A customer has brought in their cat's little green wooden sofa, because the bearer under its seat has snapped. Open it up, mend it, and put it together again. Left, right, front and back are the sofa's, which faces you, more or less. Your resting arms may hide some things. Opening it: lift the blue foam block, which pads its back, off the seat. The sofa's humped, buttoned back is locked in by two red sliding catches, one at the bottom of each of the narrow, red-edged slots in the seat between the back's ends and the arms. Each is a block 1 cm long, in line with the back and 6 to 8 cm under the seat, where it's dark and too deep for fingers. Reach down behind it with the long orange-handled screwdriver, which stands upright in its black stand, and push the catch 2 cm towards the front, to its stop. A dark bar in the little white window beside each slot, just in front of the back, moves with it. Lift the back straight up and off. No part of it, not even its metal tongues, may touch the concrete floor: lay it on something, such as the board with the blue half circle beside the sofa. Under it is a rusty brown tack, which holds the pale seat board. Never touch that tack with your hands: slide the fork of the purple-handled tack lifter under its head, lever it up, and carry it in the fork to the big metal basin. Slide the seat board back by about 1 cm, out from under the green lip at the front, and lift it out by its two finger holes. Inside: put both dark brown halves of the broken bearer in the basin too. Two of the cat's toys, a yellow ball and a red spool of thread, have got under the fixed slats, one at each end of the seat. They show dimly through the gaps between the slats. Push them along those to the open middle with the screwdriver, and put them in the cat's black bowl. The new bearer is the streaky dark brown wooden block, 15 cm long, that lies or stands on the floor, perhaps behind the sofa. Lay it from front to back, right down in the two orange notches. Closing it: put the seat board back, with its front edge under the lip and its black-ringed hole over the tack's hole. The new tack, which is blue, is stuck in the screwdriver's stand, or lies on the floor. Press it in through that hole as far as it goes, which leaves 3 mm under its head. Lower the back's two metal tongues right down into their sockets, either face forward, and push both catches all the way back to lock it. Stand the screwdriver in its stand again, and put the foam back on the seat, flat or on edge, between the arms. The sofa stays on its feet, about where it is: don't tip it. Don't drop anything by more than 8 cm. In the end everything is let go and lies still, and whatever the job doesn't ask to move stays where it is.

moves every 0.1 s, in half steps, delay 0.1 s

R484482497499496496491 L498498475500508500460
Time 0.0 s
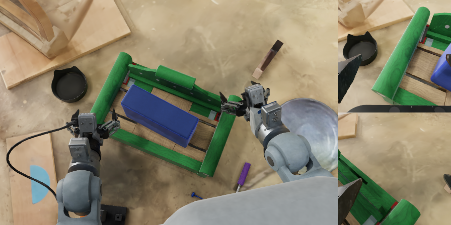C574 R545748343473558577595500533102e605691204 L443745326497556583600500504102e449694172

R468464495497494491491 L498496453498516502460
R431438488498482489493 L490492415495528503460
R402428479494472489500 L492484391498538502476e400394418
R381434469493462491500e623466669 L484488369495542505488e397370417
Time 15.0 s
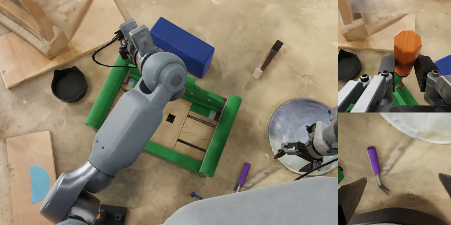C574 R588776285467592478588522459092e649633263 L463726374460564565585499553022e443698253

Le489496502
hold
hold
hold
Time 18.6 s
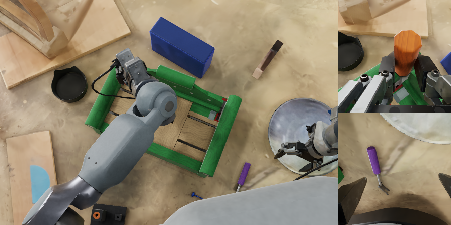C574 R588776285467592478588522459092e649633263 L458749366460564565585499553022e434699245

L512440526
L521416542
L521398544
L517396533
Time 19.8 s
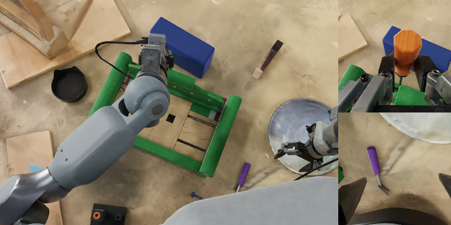C574 R588776285467592478588522459092e649633263 L490726367508565575600499491022e418688250

L583498464502574502490
L577500465500570502490
L573502466499570504490e467412561
L570502469501570504490e485414573
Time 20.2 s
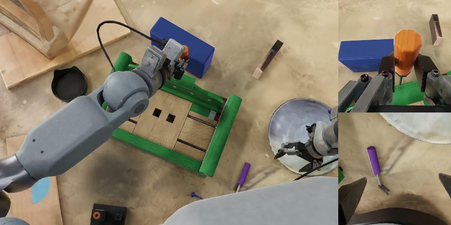C574 R588776285467592478588522459092e649633263 L511725358551564558576499435022e403670257

L568502473501570504490
L572504472500568502490
L575502474502568502490
L571506476502568502490
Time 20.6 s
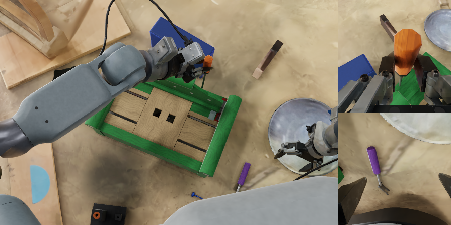C574 R588776285467592478588522459092e649633263 L528724349573564524532500405022e406657273

L570508471502566502490
L566512469501562504490
L546514469500536502490
L525516472500512502490
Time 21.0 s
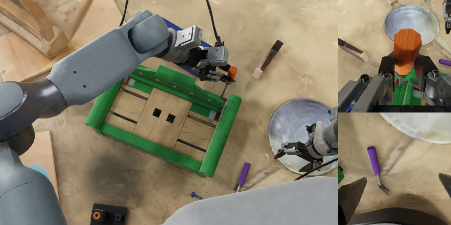C574 R588776285467592478588522459092e649633263 L543725340576564489485500401022e421652288

L505516481
L506506487e499514494
L505500497e499512494
L505498495
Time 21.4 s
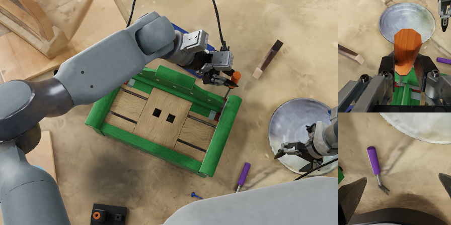C574 R588776285467592478588522459092e649633263 L544727338575565487482500402022e424653289

L503498496
hold
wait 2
L505508497
L507516495
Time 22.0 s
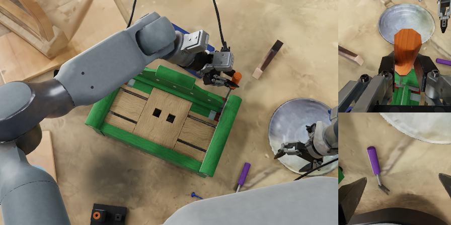C574 R588776285467592478588522459092e649633263 L545727337575565486482500402022e424653289

L507522497
L502524500
L500522502
L500522502
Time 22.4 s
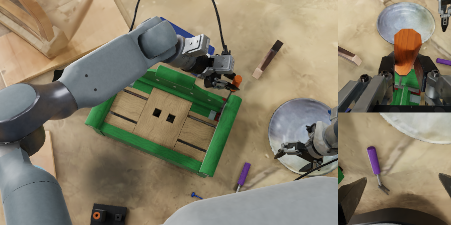C574 R588776285467592478588522459092e649633263 L546731336575565486482500402022e425655289

L500520502
L500520502
L500512502
L500506502
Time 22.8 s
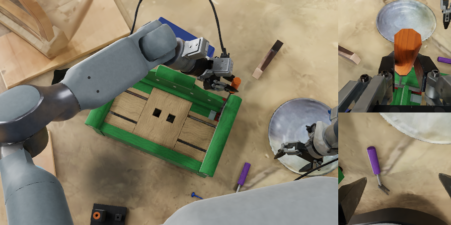C574 R588776285467592478588522459092e649633263 L546734336575565486482500402022e426657289

hold
hold
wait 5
R484508497500500500460 L500520500
R468518495500500500460 L500540502
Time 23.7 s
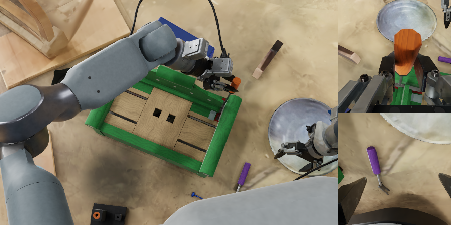C574 R587777285467592478588522459087e648634264 L546735337575565486482500402022e427657289

R440530484498500502460 L498560500
R421538478498500500471 L496566501
R415540477500498500483 L496556501
R417538478500498502493 L496542501
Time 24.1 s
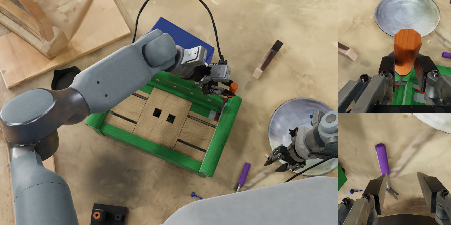C574 R575783284467592479588522458039e645641268 L546746336575565486482500402022e430662288

R440528482 L495520495
R461520489 L492506486e484512485
R487512496 L489500480e477510482
R496504497 L490496474
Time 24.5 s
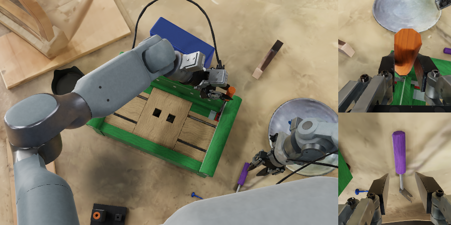C574 R563788281466592478588523459035e641649272 L545751335575565486482500402022e430664286

R504500499 L490496474
R504500499 L489498472
L491500472
L491502472
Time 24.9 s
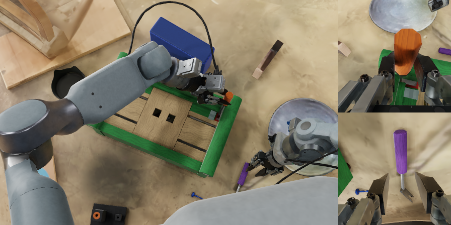C574 R563789281466592478588523459035e641650272 L543750331575565487482501402022e426665284

L493502481
L496502489
L497484491
L496468489
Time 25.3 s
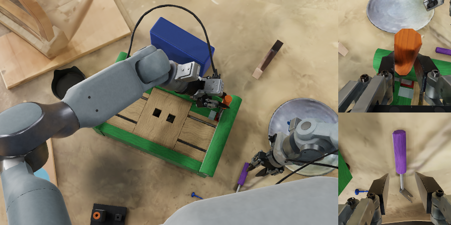C574 R563789281466592478588523459035e641649272 L542750329575565487482501402022e423664283

L496434487
L496410485
L499392494e463472492
L501390496e467474492
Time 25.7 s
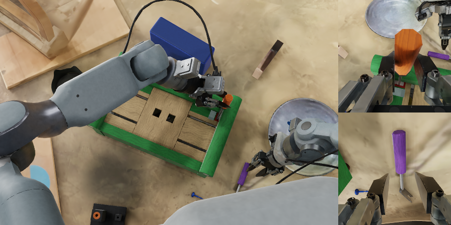C574 R563789281466592478588523459035e641649272 L540737326574565486482499402022e418660282

L478396484
L456398472
L427432451502496500490
L415460430504492499490
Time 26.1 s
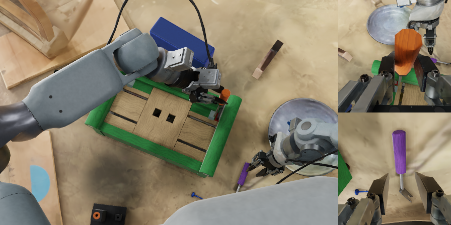C574 R563789281466592478588523459035e641649272 L533718322575565487483499401022e407653276

L403490414502490500490e407492382
L405500406500490498490e417492372
L405504406498490498490
Re501506492 L402506410500490500490
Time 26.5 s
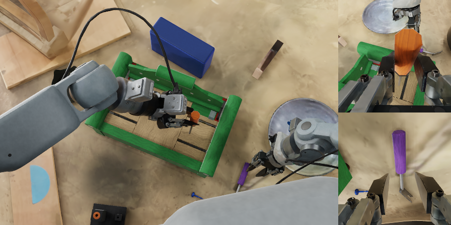C574 R563789281466592478588523459035e641649272 L512717305576565494491500400022e389649253

Re501506492 L402504412500490500490
L402506410500490498490
L399508414500488500490
L400510412498488500490
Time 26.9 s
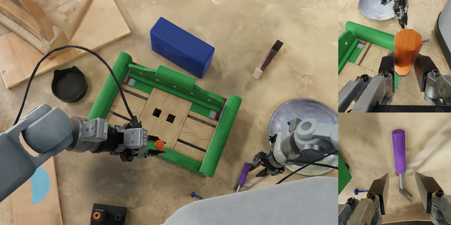C574 R564789280466592478588522459035e641650271 L491718288576565500499501400022e378637225

L401510414500488500490
L397512413498488500490
L397510413498488500490
L395514415498486502490
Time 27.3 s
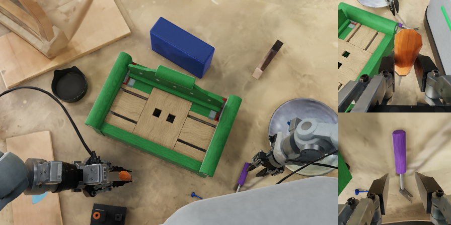C574 R563789281466592478588523459035e641650271 L470720270576564506507501400022e378620201

L393516417498486502490
L392516419500486502490e525414464
L412540436500488502490e511450498
L432562448495492503490
